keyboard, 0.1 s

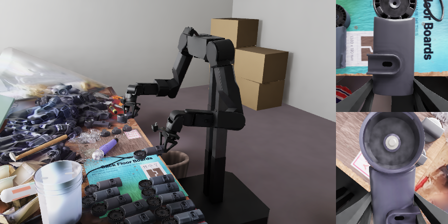R -246 690 1818, -16 94 -32, -87 2 50, 56. L -21 691 1367, -39 91 -14, -35 -1 94, 53. Base. Camera 796, 0 34 94, 100 0 0

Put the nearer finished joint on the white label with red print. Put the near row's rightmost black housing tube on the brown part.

R> d7 s8 q4 x41 L> a4 r1 w5 x40
